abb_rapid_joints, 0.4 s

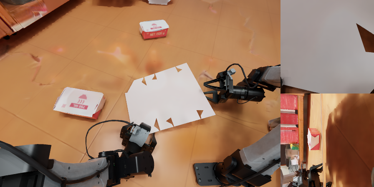R joints -29 119 67 -73 -72 -44, 318 -305 95, 30 92 -26, 4 -28 -96, 98. L joints -82 108 31 31 -47 -35, 168 -18 14, 79 -37 -49, -45 -89 -3, 98. Camera 48 1 545, 50 -3 -87, -3 -100 1
T_ROB_R: MoveAbsJ [-29.3,119.1,67.4,-73.4,-71.7,-44.1], vmax, fine, tool0;
T_ROB_R: g_MoveTo 98.2;
T_ROB_L: MoveAbsJ [-82.3,108.0,31.3,31.1,-46.9,-34.6], vmax, fine, tool0;
T_ROB_L: g_MoveTo 98.2;

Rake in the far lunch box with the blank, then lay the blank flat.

T_ROB_R: MoveAbsJ [-27.2,121.6,65.2,-70.9,-74.0,-44.2], vmax, fine, tool0;
T_ROB_L: MoveAbsJ [-81.6,109.2,31.2,33.3,-44.4,-35.7], vmax, fine, tool0;
